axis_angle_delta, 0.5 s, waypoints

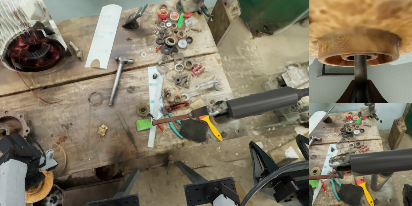R 189 -246 416, 83 0 -55, -2 -100 -3, 98. L 161 495 82, -48 57 -67, -77 -63 2, 13. Camera 235 -4 757, 22 -4 -97, -16 -99 0

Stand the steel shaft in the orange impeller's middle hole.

left position: 0.0 0.0 -1.2; rotation: -0.97 -0.06 -0.25 0.4; gripper: 0.0
